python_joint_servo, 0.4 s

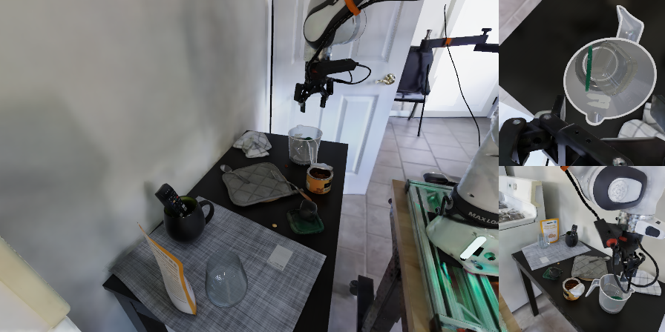R joints -27 3 -7 -127 0 130 7, 438 -300 212, -3 0 -100, 66 75 -2, 81. Camera 309 569 530, 34 -76 -55, -92 -39 -3
arm.servo_j([-0.469, 0.054, -0.128, -2.218, -0.007, 2.266, 0.130])
arm.gripper.move(0.081)

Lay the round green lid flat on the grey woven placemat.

arm.servo_j([-0.514, 0.152, -0.123, -2.157, 0.035, 2.321, 0.174])
